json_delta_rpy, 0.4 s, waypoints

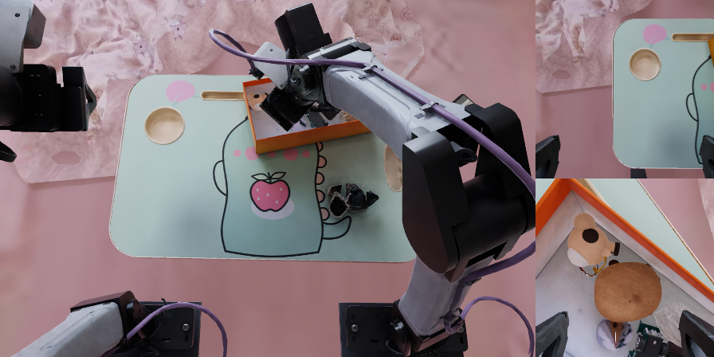R 414 -30 69, 33 21 -92, 76 -63 12, 72. L 277 271 303, 46 -1 -89, -1 -100 1, 90. Camera 48 4 714, 30 0 -95, 1 -100 0

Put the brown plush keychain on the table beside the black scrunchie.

{"right": {"position": {"x": 11.3, "y": 3.7, "z": -47.8}, "rotation": {"roll": 0.0, "pitch": -1.5, "yaw": 0.1}}}
